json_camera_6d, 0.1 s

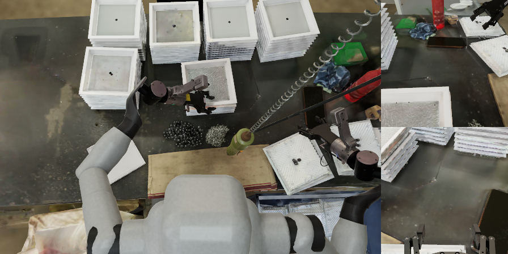R 441 -12 1099, -36 -52 77, 90 -40 15, 71. L 79 -93 1150, 81 9 58, 10 95 -29, 39. Camera 1207, 0 -30 -96
{"right": {"position": [0.441, -0.012, 1.099], "rotation": [-0.233, -0.753, -0.615, 0.903, -0.402, 0.150], "gripper": 0.071}, "left": {"position": [0.079, -0.093, 1.150], "rotation": [0.574, -0.295, -0.764, 0.105, 0.952, -0.288], "gripper": 0.039}}

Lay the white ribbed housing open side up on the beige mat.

{"right": {"position": [0.441, -0.012, 1.099], "rotation": [-0.233, -0.753, -0.615, 0.903, -0.402, 0.150], "gripper": 0.071}, "left": {"position": [0.079, -0.088, 1.164], "rotation": [0.573, -0.300, -0.762, 0.107, 0.950, -0.293], "gripper": 0.032}}
